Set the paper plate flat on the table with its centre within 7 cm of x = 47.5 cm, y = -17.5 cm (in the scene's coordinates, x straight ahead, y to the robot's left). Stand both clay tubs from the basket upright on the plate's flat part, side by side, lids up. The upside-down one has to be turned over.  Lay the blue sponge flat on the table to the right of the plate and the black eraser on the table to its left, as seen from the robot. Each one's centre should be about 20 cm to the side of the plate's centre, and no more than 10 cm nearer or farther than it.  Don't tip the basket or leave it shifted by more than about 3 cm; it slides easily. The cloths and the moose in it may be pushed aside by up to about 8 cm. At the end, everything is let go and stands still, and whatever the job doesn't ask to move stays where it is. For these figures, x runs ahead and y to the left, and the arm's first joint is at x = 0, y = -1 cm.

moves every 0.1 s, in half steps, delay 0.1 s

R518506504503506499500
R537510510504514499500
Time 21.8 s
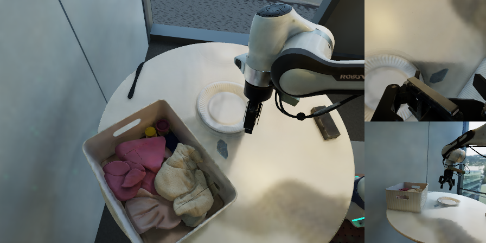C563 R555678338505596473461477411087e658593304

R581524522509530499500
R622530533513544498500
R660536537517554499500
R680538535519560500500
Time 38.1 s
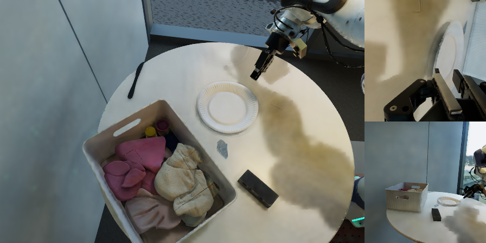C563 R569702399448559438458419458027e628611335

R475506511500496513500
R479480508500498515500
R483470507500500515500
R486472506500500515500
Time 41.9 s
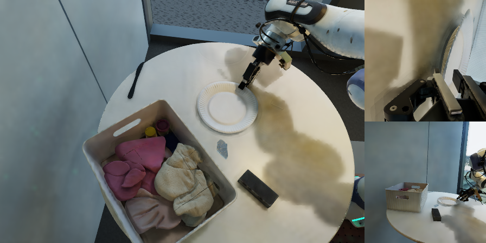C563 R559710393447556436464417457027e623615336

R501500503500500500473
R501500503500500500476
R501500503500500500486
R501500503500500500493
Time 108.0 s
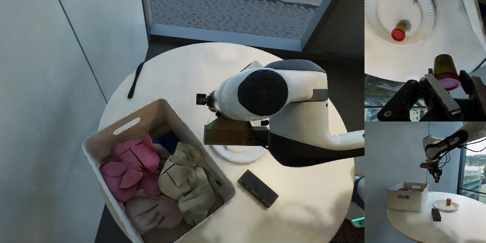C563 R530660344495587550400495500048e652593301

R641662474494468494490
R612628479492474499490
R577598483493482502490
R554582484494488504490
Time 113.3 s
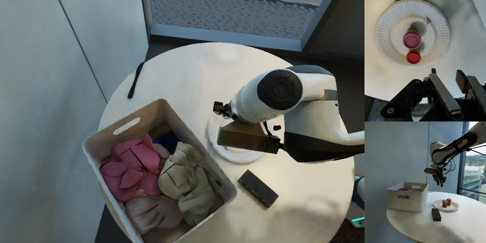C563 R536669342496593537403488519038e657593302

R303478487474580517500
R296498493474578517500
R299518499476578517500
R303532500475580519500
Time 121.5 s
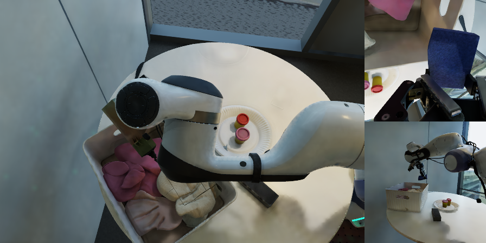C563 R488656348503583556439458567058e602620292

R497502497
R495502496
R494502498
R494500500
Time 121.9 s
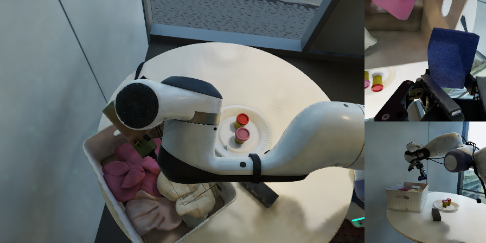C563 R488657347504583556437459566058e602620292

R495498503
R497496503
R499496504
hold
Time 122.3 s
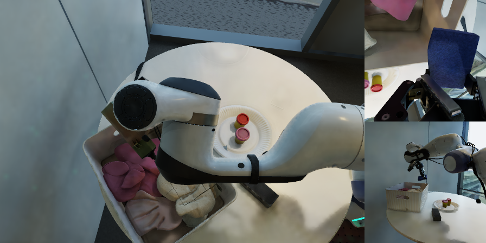C563 R487657347504583556437459566058e601621292

hold
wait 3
R522500516496500499490
R543498530492500498490
R585496561486498498490
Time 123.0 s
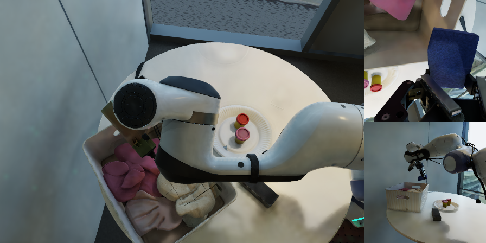C563 R487657348504583556437459566058e602620293

R622494583480496498490
R650498596475494498490
R668508598471494499490
R671540590469492498490
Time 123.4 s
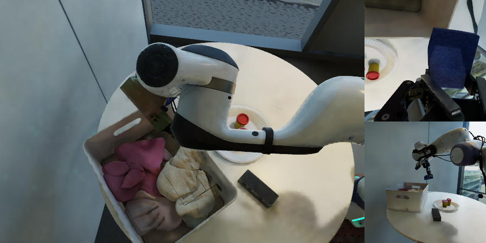C563 R500655362507586550436465569058e611612297

R665570580467490498490
R654604568466490500490
R642626560468492500490
R635636556468492502490
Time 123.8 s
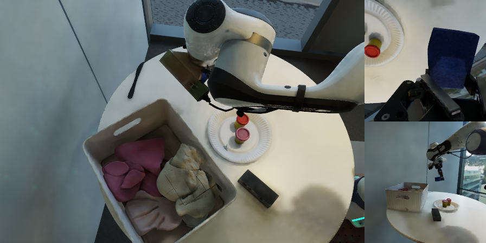C563 R522661379509592539434476571058e626602304

R632638553470492503490
R630634554470492503490
R630630554470492503490
R625626555470494503490
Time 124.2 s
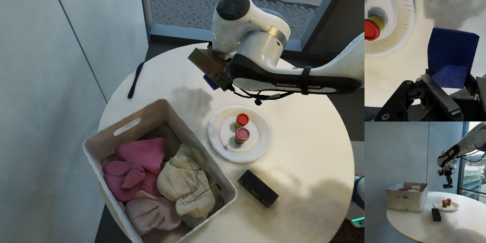C563 R541680391511596527432488572058e633599308

R623622556472494503490
R605614546475496505490
R586606540480496504490
R554598522489498503490
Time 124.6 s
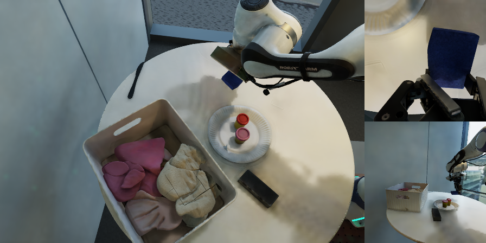C563 R558696402511599513430498571058e635599312

R529592509493498502490
R511586497
R506580494
R506558494
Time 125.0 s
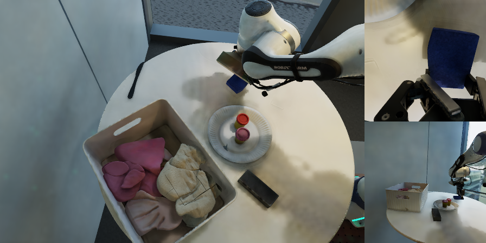C563 R563708404511599509429501571058e631601314

R508538494
R508520494
R508512494
R508508494
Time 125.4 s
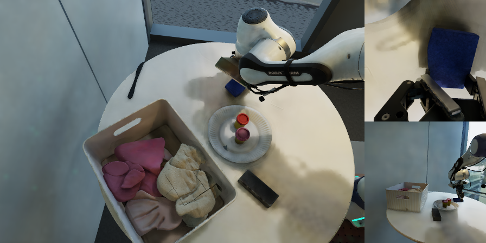C563 R563713404511599510429501570058e629602314

R508504494
R506500494
R506498494
R504498493
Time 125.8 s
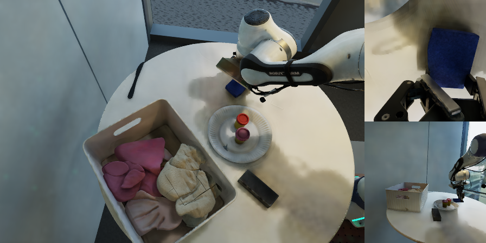C563 R563714404510599509429501571058e629602315

R502498494
R499498496
hold
hold
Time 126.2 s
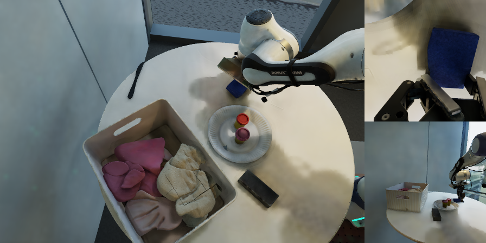C563 R564714404510599509429501571058e630601314

R498500499502500501530
R498500499502500501530
R499500502502500501530
R499498502500500500521
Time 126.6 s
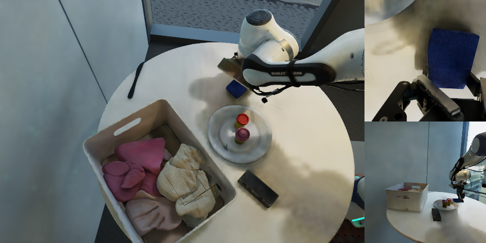C563 R564714403509599509429500571071e630601314

R501498503500500500512
hold
hold
hold
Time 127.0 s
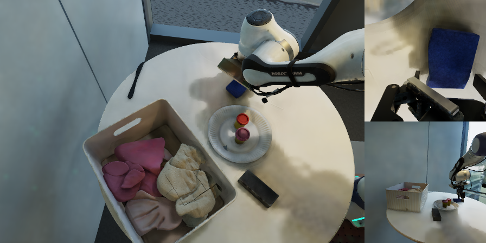C563 R564714403509599509429500571088e631601314

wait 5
R500468500
R500438500
R500392500
R503356499
R503362499
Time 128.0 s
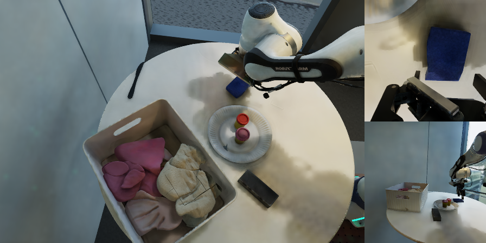C563 R563706404508599509429500570088e634600314

R505384497
R506432500502504494500
R506470500502506492500
R506494502502506492500
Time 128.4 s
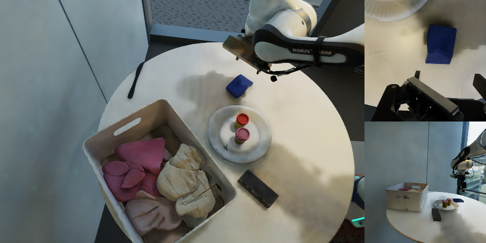C563 R563689403506600508428499569088e640597313

R503502503505506491500
R503500503504506493500
R503502503504506493500
R501502503502504494500
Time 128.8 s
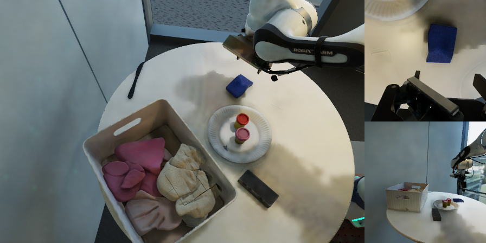C563 R563689403507599509428499570088e641597313

R501500504
R500500506
R498500508
R498500506
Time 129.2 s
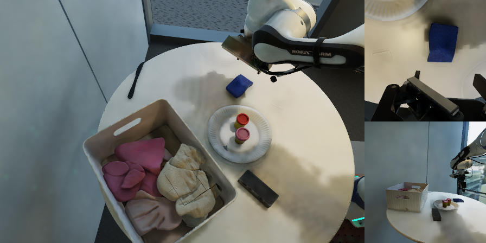C563 R564689403509599509429500571088e640597313

hold
hold
hold
hold
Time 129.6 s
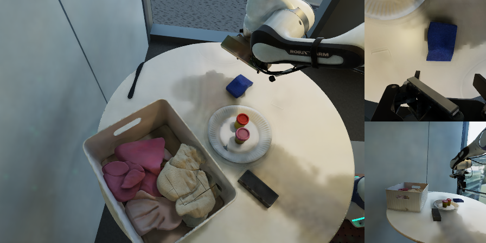C563 R564689404510599509429500571088e639598313

hold
hold
hold
hold
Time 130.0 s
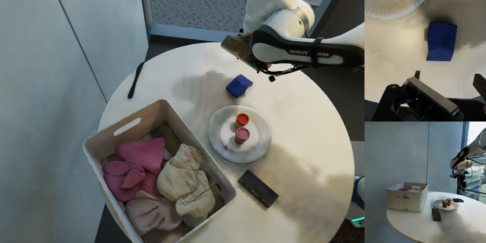C563 R564689404510599509429500571088e639598313

hold
hold
hold
hold
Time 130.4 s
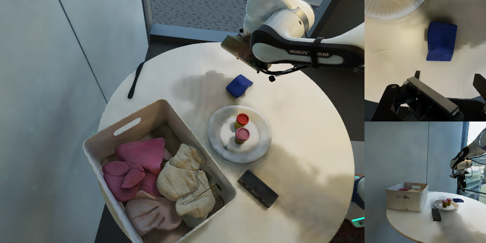C563 R564689404510599509429500571088e639598313

hold
hold
hold
hold
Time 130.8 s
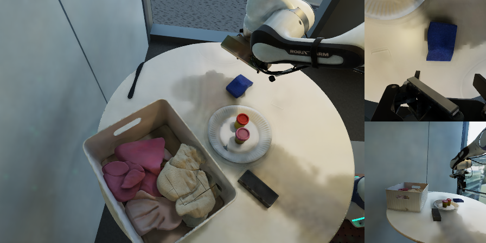C563 R564689404510599509429500571088e639598313

done
